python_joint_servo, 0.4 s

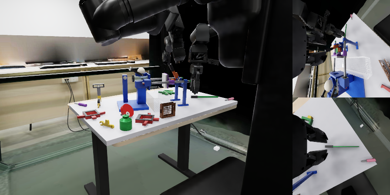R joints 90 -133 -72 -109 82 -68 18, 352 -196 41, 2 2 -100, -85 52 -1, 29. L joints -52 58 -65 -149 -69 -29 -64, 327 10 230, 55 -49 -68, 54 82 -16, 30. Camera -407 690 313, 79 -55 -26, -57 -82 0
right.servo_j([1.562, -2.329, -1.260, -1.909, 1.438, -1.179, 0.312])
right.gripper.move(0.029)
left.servo_j([-0.904, 1.013, -1.141, -2.607, -1.198, -0.508, -1.126])
left.gripper.move(0.030)

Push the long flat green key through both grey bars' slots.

right.servo_j([1.598, -2.348, -1.244, -1.879, 1.475, -1.152, 0.299])
right.gripper.move(0.030)
